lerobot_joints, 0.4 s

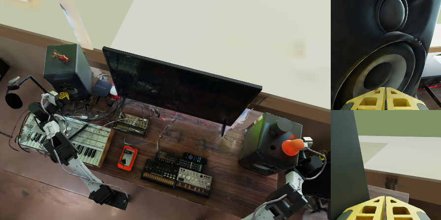R joints -35 139 95 36 -54 -5, 574 -550 146, 94 32 -7, 32 -95 -3, 0. L joints 58 147 110 25 72 9, 446 734 136, 97 -25 -7, -24 -97 5, 0. Camera 45 42 1258, 39 9 -92, 28 -96 2
{"right_j1.pos": -35.4, "right_j2.pos": 138.7, "right_j3.pos": 94.7, "right_j4.pos": 36.2, "right_j5.pos": -53.6, "right_j6.pos": -4.5, "right_grip.pos": 0, "left_j1.pos": 58.2, "left_j2.pos": 147.4, "left_j3.pos": 110.2, "left_j4.pos": 24.7, "left_j5.pos": 72.4, "left_j6.pos": 8.8, "left_grip.pos": 0}

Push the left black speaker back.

{"right_j1.pos": -34.6, "right_j2.pos": 138.1, "right_j3.pos": 93.6, "right_j4.pos": 36.8, "right_j5.pos": -52.7, "right_j6.pos": -4.4, "right_grip.pos": 0, "left_j1.pos": 58.0, "left_j2.pos": 146.4, "left_j3.pos": 109.1, "left_j4.pos": 24.7, "left_j5.pos": 72.2, "left_j6.pos": 8.7, "left_grip.pos": 0}
